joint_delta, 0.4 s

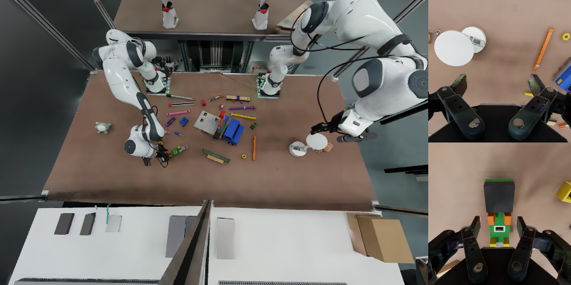R joints 13 41 -1 -90 18 127 62, 648 -321 65, -13 22 -97, -86 -50 0, 60. L joints 2 11 0 -81 1 90 -6, 607 546 436, -4 3 -100, 12 -99 -4, 85. Camera 877 25 1053, -31 0 -95, -2 100 0

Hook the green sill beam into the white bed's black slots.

R502511502496503518496499
